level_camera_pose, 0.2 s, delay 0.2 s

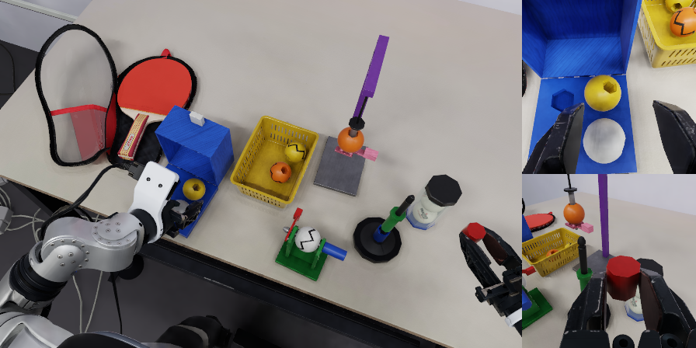R 274 504 182, -32 17 93, 95 1 32, 23. L -125 613 290, 40 60 70, 87 0 -49, 51. Camera 687, 0 88 48, 100 0 0
R568626295468517593595501532023 L469653322540560570587500451051

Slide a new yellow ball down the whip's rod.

R568626296468517593595501532000 L466657322536562570589499455052
